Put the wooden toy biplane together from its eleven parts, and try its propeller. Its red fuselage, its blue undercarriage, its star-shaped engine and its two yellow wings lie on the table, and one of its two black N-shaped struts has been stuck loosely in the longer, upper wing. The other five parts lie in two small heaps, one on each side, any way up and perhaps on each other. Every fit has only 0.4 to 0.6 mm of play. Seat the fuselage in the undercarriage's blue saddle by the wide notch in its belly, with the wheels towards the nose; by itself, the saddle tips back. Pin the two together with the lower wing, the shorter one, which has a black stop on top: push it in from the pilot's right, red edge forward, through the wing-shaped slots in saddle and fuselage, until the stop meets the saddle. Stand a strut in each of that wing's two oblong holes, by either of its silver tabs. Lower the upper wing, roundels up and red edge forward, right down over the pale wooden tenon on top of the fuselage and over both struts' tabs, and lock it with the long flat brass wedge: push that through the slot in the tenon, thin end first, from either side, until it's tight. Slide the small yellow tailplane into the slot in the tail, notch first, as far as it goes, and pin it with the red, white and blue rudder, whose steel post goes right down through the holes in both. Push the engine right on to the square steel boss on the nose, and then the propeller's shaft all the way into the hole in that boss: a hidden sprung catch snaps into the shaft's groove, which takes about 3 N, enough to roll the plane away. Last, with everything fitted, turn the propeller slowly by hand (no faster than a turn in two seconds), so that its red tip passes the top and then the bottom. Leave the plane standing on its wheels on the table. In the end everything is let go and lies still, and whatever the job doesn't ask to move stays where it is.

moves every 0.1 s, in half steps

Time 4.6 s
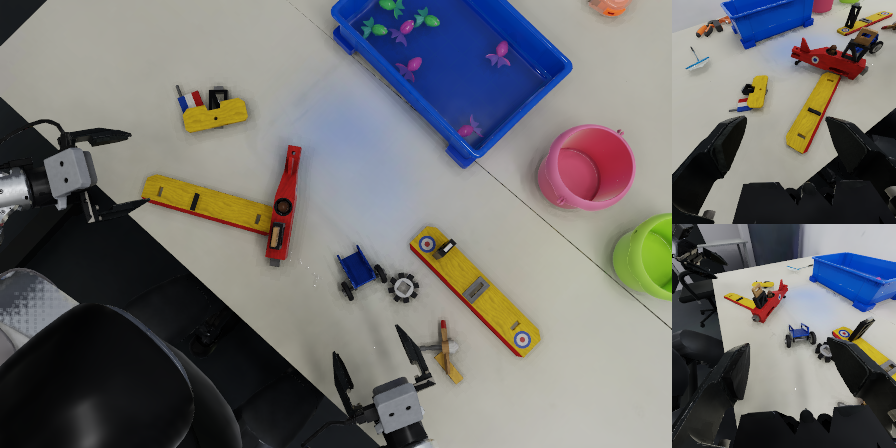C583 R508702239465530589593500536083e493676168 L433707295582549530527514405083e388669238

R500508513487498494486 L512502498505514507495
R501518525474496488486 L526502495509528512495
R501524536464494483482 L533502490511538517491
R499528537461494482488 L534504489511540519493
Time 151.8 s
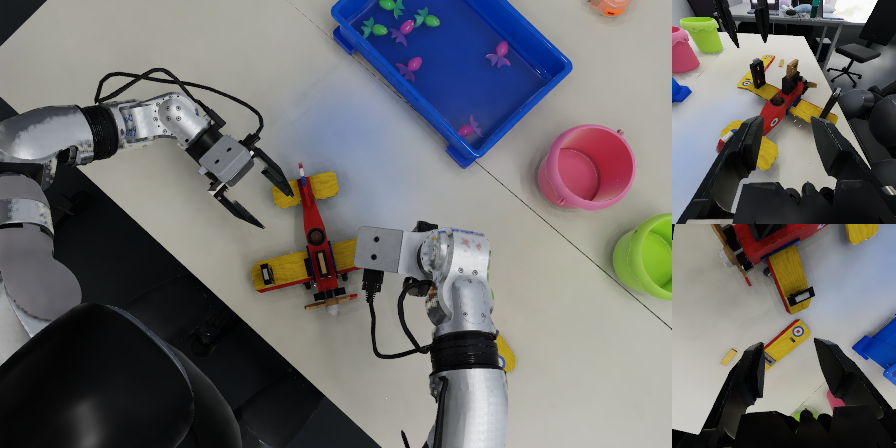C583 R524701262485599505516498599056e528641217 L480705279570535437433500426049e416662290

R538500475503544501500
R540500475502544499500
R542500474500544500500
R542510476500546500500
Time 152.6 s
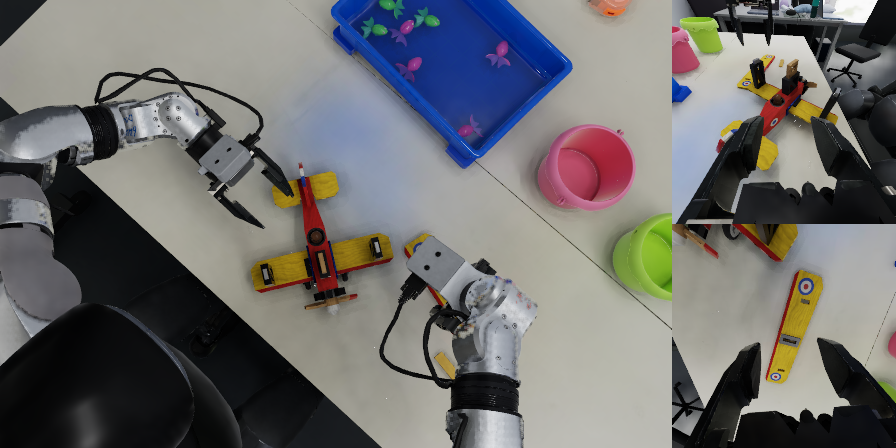C583 R537707252489599512565498576062e529644208 L480705279570535437433500426049e416662290

R536542482501538497500
R529538487501530497500
R519522495501518497500
R518518496499514498500
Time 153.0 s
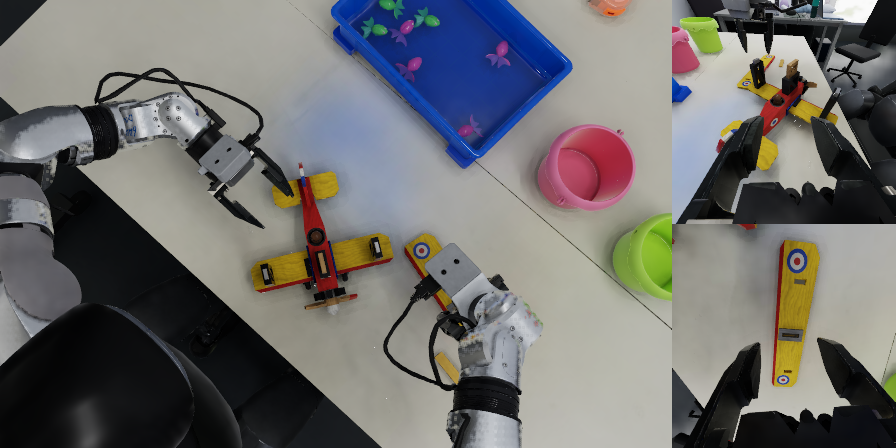C583 R541713250491599514576498565062e529647208 L480705279570535437433500426049e416662290

R515518494500514500500
R514522493500514500500
R513518495499512498500
R511516496499510498500
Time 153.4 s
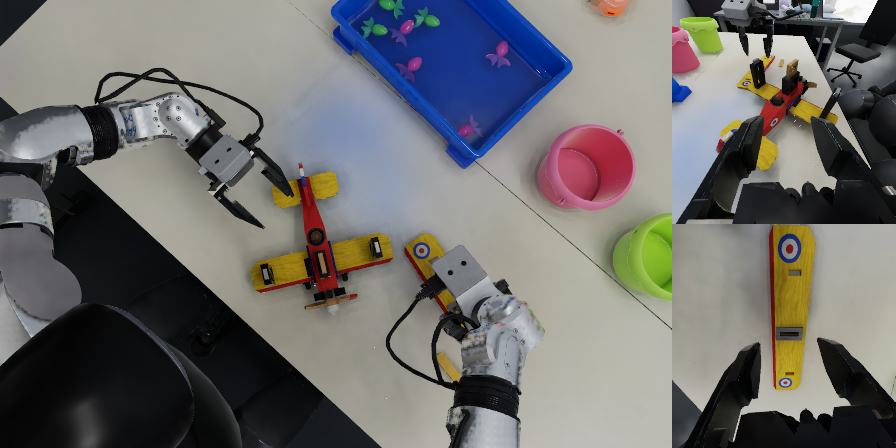C583 R543716249492599514581498559062e529649208 L480705279570535437433500426049e416662290

R511514494499510498500e497518497
R511514494500510500500
R514510497501508497500
R513504500500506496500
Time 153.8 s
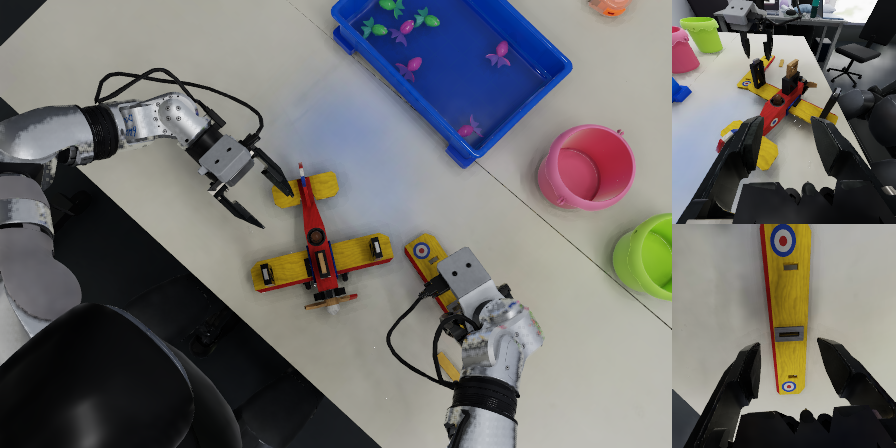C583 R544719249492598515584499554062e528652208 L480705279570535437433500426049e416662290

R508504499
R506502498
R504502499
R505502496
R505502496
R503502497
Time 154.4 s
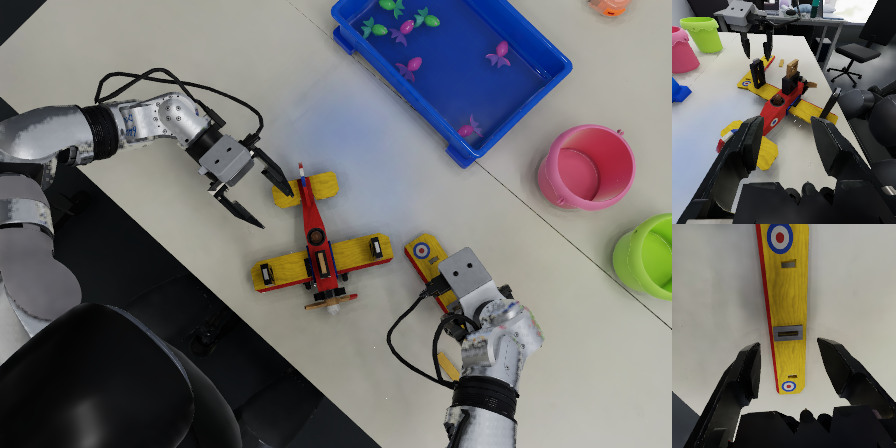C583 R544719249493599515585498553062e528652208 L480705279570535437433500426049e416662290

R504500499
hold
hold
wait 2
R499514503
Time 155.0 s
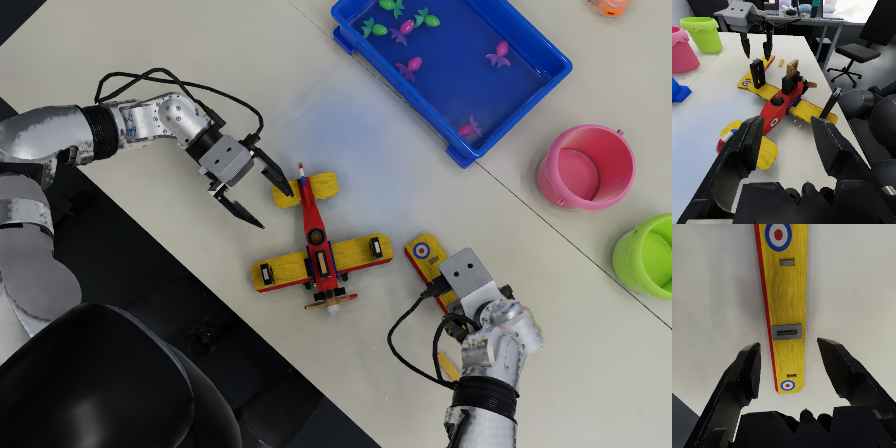C583 R544719248493599515585498553062e528652208 L480705279570535437433500426049e416662290

R499522503
R499526503
R501522502
R501514502
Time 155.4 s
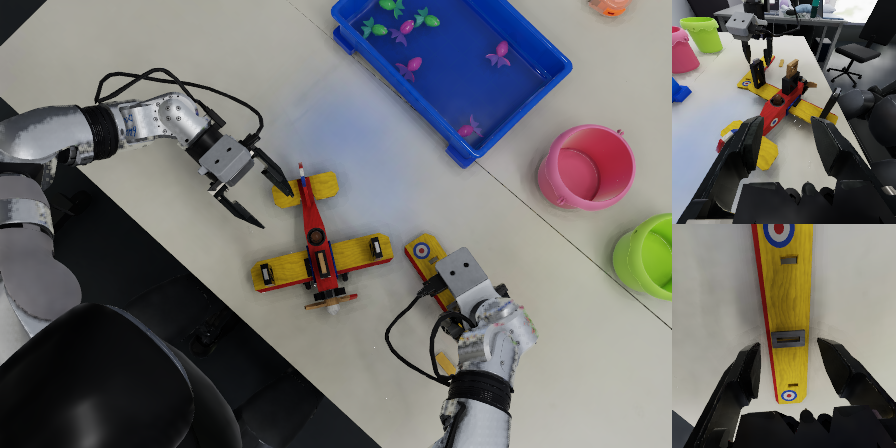C583 R544723249493599515585498553062e528655209 L480705279570535437433500426049e416662290

R500512500
R498514501
R496518501
R499518503
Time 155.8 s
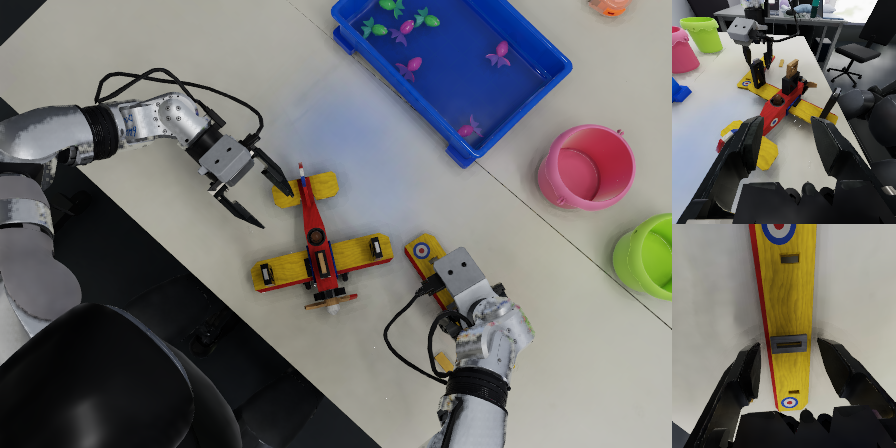C583 R544726249493599515585498553062e527656210 L480705279570535437433500426049e416662290

R500512500500498500492
R500506500500498500492
hold
hold
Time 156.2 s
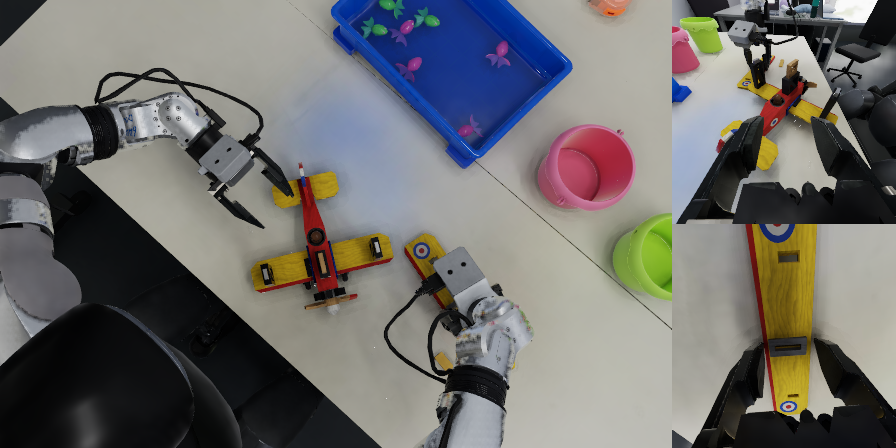C583 R544727250493599516585497553055e527657211 L480705279570535437433500426049e416662290

hold
hold
R499502498498500501460
R499502498498500501460
R499500498498500501460
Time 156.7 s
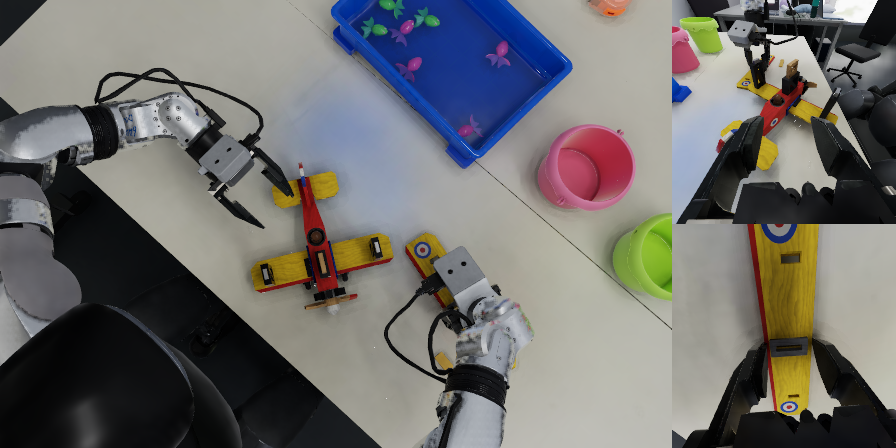C583 R544727250493599516585497553050e527657211 L480705279570535437433500426049e416662290

R499500498500500500460
R499502498500500500460
R499502498
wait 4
R507478489501496502490
R514456480503490501490
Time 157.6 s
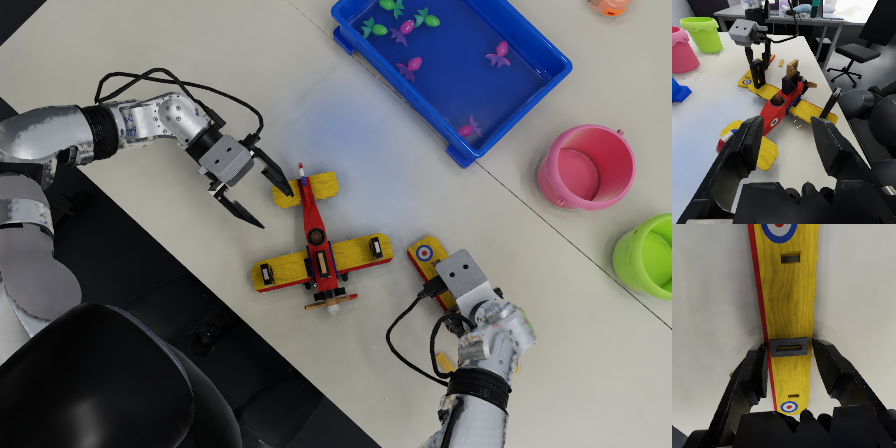C583 R545725247493599515585498553050e527656209 L480705279570535437433500426049e416662290

R528456466509474501490
R536466465516462503490
R528482477513468501490
R530480472513470500490
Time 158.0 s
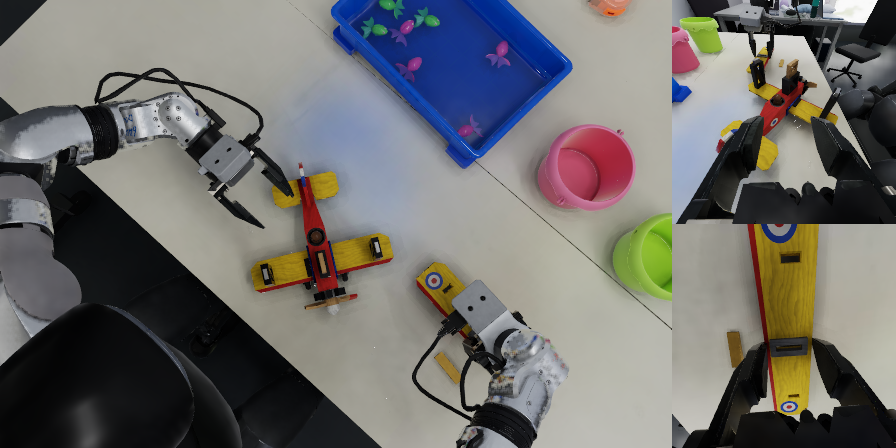C583 R550721240488598518574496567050e528653203 L480705279570535437433500426049e416662290

R531472467513464500490
R518462468515458499490
R498456477513456500490
R458448496511454500490
